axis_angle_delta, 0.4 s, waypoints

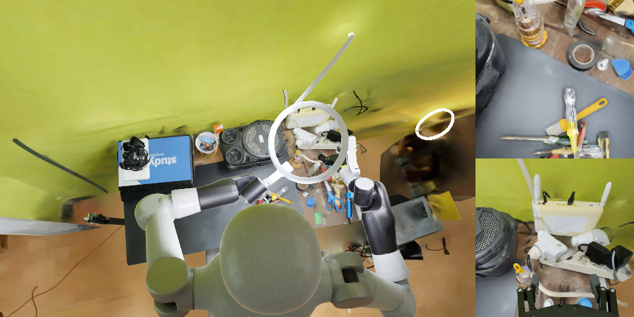R 458 -332 212, 81 14 -57, 16 -99 -2, 69. L 335 -73 79, 17 -25 -95, -82 -57 0, 30. Camera 33 40 1360, 34 0 -94, -6 -100 -2

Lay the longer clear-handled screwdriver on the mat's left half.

right position: 0.0 0.0 0.0
left position: 1.2 -6.7 -1.4; rotation: 0.74 0.44 0.51 1.7; gripper: 3.0
